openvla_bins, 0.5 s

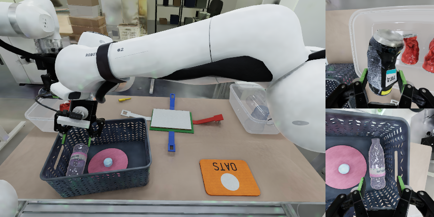R -285 112 534, -33 90 30, -91 -20 -37, 68. L -441 -66 695, -5 89 45, 0 -45 89, 60. Camera 555, 5 -79 -61

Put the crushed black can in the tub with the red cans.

125 139 136 128 128 128 208 128 128 128 128 128 128 63
